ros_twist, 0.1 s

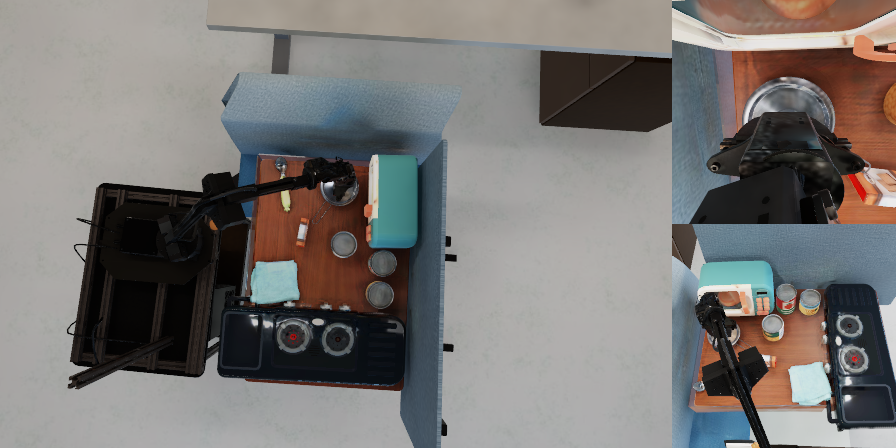R 376 193 44, 1 0 -100, 6 -100 0, 37. Camera 388 -19 1152, -1 10 -100, 99 11 0

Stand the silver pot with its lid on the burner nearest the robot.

twist: {linear: {x: -0.013, y: 0.004, z: 0.052}, angular: {x: -0.01, y: 0.03, z: 0.00}}
gripper: {position: 0.037}
